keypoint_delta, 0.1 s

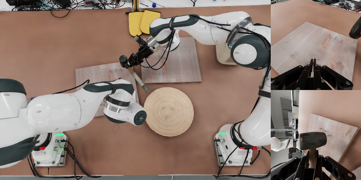R -71 912 499, -75 48 -45, 40 87 27, 25. L -154 960 327, -44 72 54, 76 -1 64, 6. Camera 1034, -3 93 35, 100 3 0

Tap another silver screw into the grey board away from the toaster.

R514495485511523506491480494 L493448560511537449524536453
